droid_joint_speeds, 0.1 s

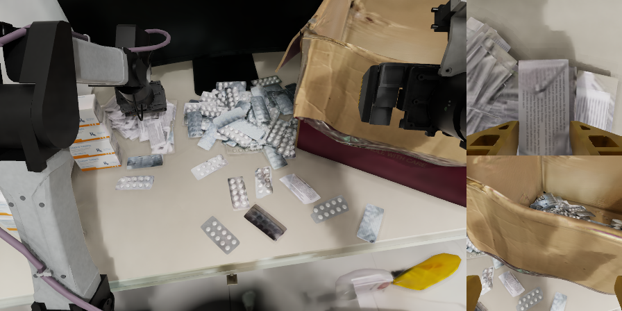R joints 23 51 64 -48 19 13, 269 -173 309, 84 2 -55, 1 -100 -1, 94. L joints 6 117 77 -17 -8 -11, 492 304 45, 52 20 -83, 34 -94 -2, 35. Camera -57 -6 573, 62 12 -78, 14 -99 -5

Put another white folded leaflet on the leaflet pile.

[0.00, 0.00, 0.00, 0.00, 0.00, 0.00, 0.00, 0.00, -0.01, -0.01, 0.02, 0.00, 0.00, 0.69]
